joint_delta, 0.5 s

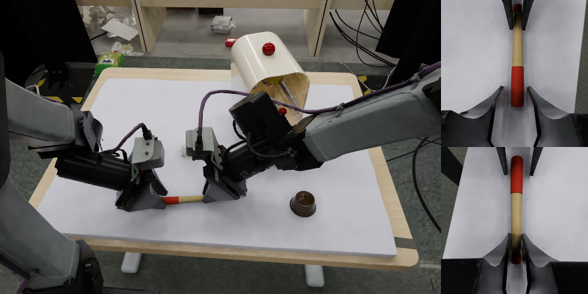R joints 53 121 71 6 -37 -29, 224 143 23, -15 82 -55, 99 17 -2, 11. L joints 13 88 34 -41 57 96, 213 233 24, 14 -82 -55, -99 -17 0, 27. Camera -116 73 557, 66 7 -75, 8 -100 -3

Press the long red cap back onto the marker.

R499503502479521494489 L510503503485479514483
